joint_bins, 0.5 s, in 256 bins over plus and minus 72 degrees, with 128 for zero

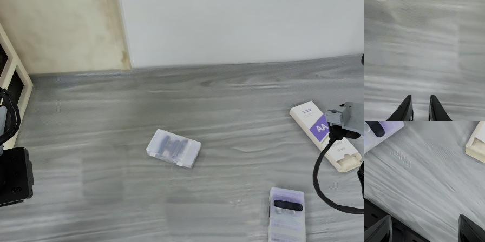R joints 18 64 53 -79 0 -28, 150 -253 120, -1 -1 -100, 72 -70 0, 60. L joints -16 46 41 -63 -10 -24, 179 280 122, 41 6 -91, 17 -99 1, 17. Camera -59 37 551, 62 -2 -79, -6 -100 -2

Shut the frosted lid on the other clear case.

done
